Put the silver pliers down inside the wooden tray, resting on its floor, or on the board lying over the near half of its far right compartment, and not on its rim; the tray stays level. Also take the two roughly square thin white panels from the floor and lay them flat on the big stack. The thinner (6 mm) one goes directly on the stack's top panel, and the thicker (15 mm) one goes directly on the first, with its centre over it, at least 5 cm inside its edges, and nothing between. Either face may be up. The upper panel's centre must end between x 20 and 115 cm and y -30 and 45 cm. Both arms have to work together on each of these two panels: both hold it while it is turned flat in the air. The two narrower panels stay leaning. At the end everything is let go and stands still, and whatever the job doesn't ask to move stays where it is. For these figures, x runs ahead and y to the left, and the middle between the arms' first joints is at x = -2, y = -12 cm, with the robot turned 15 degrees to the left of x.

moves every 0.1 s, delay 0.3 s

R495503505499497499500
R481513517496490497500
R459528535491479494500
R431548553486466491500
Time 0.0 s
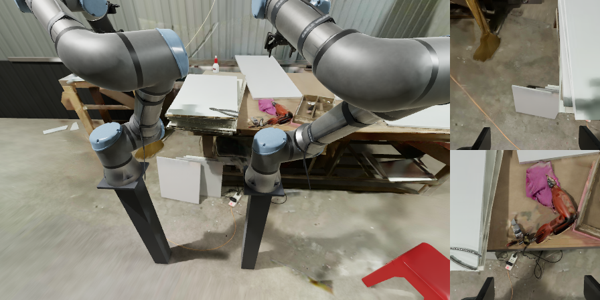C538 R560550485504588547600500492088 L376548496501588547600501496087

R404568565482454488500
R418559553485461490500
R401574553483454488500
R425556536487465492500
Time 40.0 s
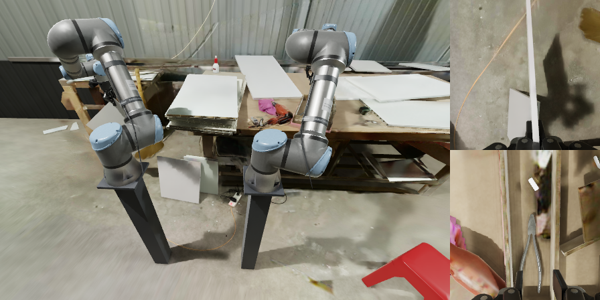C538 R645607562500600499588499453033 L306642564503600504514495599006

L502444457501494503493
L506441455500493503493
L510439453500493503493
L515432449500492503493
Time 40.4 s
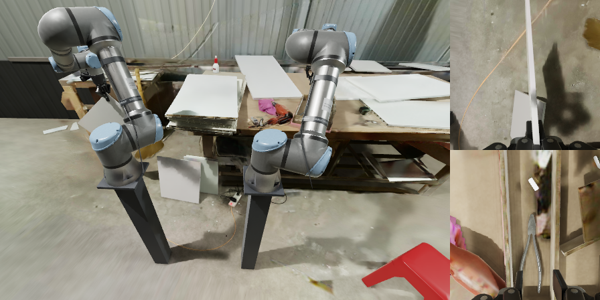C538 R645607562500600499588499453033 L305629553500600504510496599006

L521426446500491502493
L518442458500493502493
L521440457500493501493
L526439457500492501493
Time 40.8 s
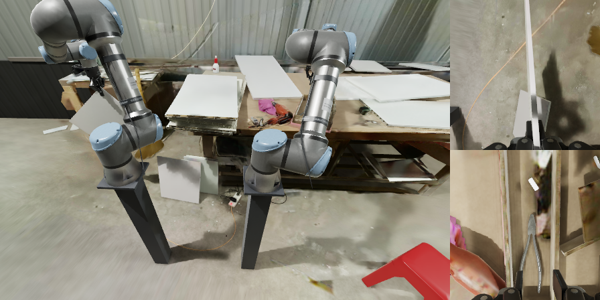C538 R645607562500600499588499453033 L307615542498600504504496600006

L531433454500491501493
L526446464500493501493
L530443463500492501493
L533441463500492501493
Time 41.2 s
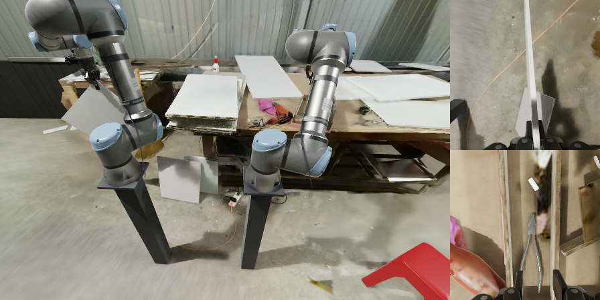C538 R645607562500600499588499453033 L312600531497600504498496600006

L539435460500491501493
L545429458500490501493
L536444467500492500493
L540442468500492500493
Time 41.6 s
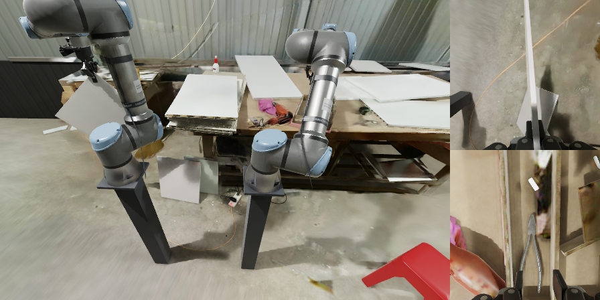C538 R645607562500600499588499453033 L319587521496600503491497600006

L543441467500492500493
L549436465500491500493
L540448472501493500493
L543446471501492500493
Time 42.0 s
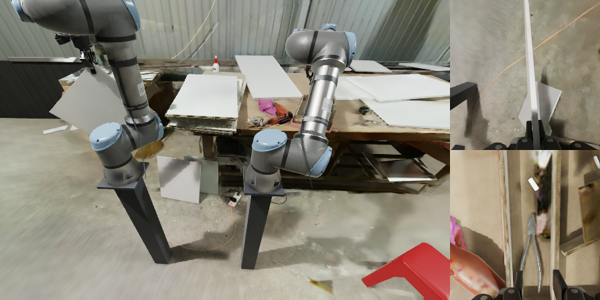C538 R645607562500600499588499453033 L328573512496600502484498599006

L547444470501491500493
L553439468501490500493
L543450474500492500493
L547449473500492500493
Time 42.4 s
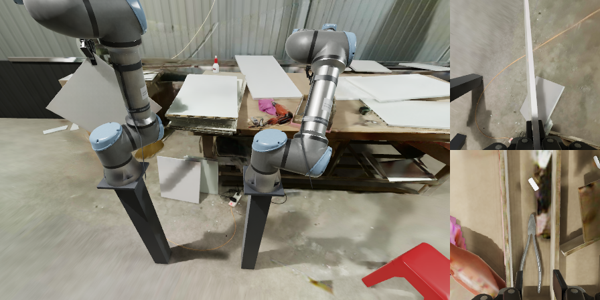C538 R645607562500600499588499453033 L340558504497600501476498597006

L551447472500491500493
L558443470500490500493
L548454476501492500493
L552452474501491500493
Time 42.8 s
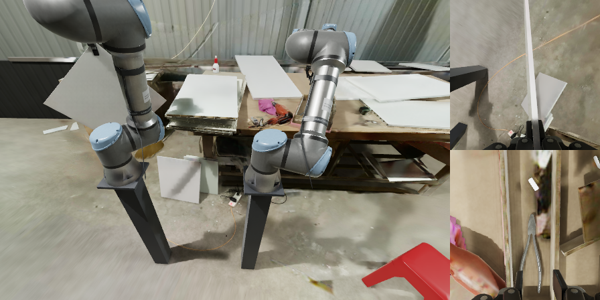C538 R645607562500600499588499453033 L350547498497600501470498595006

L556451473501490499493
L563447471501489499493
L551457477501491499493
L556457476501491499493
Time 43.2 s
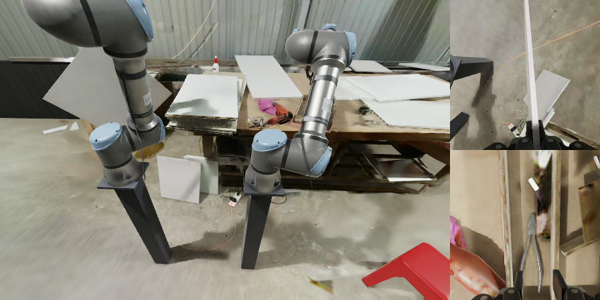C538 R645607562500600499588499453033 L362536491497600500463499593006

L560456476500490499493
L554463479500491499493
L546469482500492500493
L537477486500494500493
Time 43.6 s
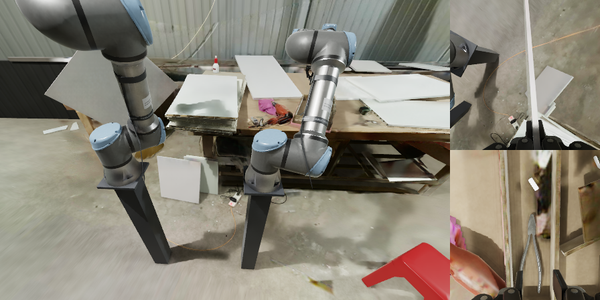C538 R645607562500600499588499453033 L375525485498600500455499589006

L529482489501495500493
L525485491501496500493
L523486492501496500493
L523486492501496500493
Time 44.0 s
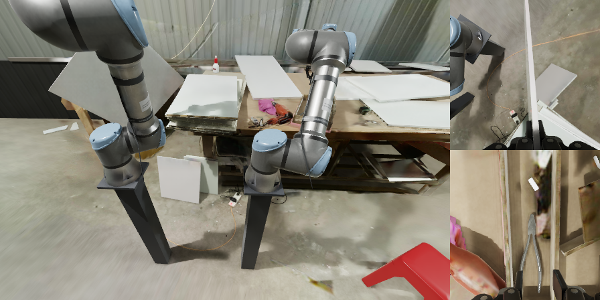C538 R645607562500600499588499453033 L387517480499600500449500586006

L523486493500496500493
L522487493500496500493
L521488494500497499493
L520490494500497499493
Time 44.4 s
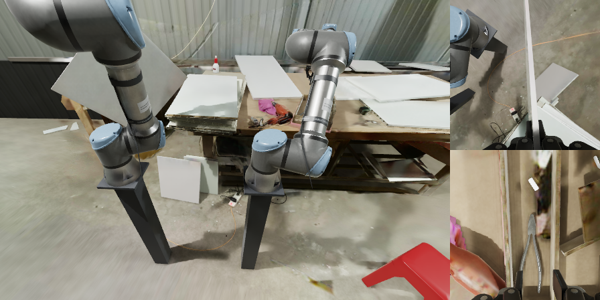C538 R645607562500600499588499453033 L392514479499600500446499584006

L519491494
L517492495501497500493
L516492495
L514493496
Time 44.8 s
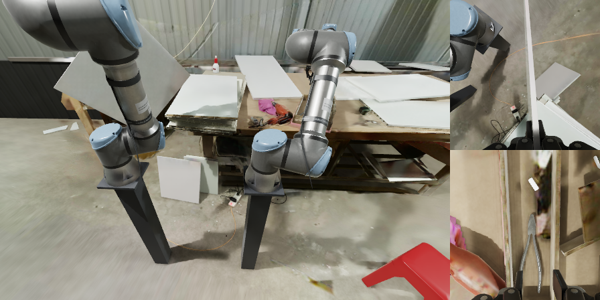C538 R645607562500600499588499453033 L397512477500600500444500583006

L513493496501498500493
L511494496
L510495497
L509495497
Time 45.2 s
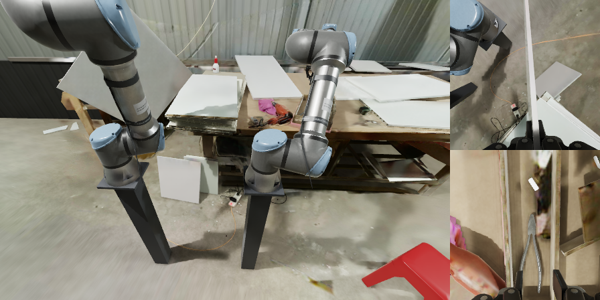C538 R645607562500600499588499453033 L401510476500600500442500582006

L509495497500499500493
L508496498
L507496498
L507496498500498500493
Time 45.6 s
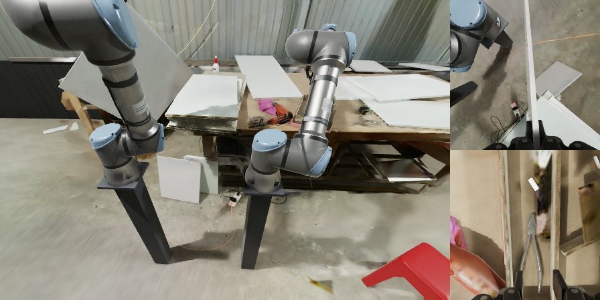C538 R645607562500600499588499453033 L403510475500600500441500581006

L506496498
L506496498
L505497498
L505497498
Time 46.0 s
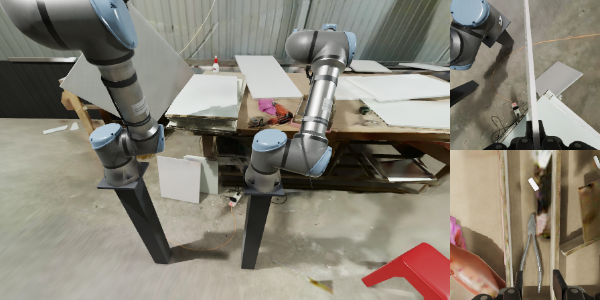C538 R645607562500600499588499453033 L404509475500600499441500580006

L505497498
L505497498
L505497498
L505497498
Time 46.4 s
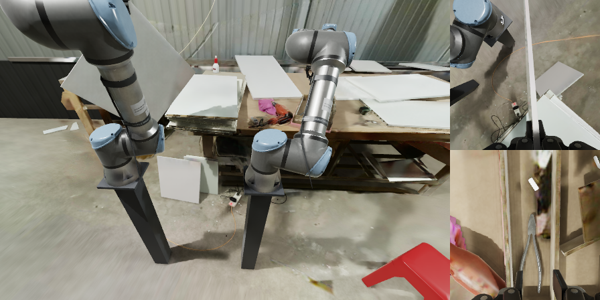C538 R645607562500600499588499453033 L406509475500600499440500580006

L504497498501499500493
L504497498
L504497498
L504497499
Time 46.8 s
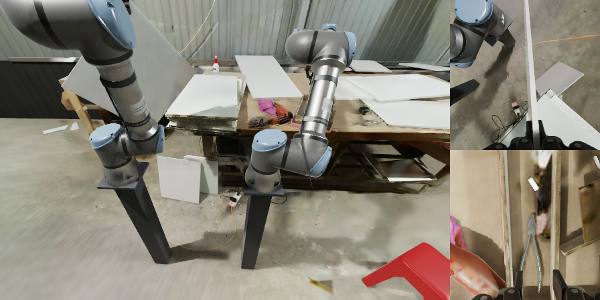C538 R645607562500600499588499453033 L407508475500600499440500580006

L504497499
L503497499
L502498499
L501498499
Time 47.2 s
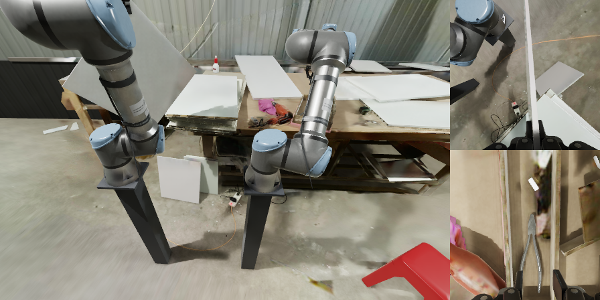C538 R645607562500600499588499453033 L407508474500600500439500579006

L501498499
L501498499
hold
hold
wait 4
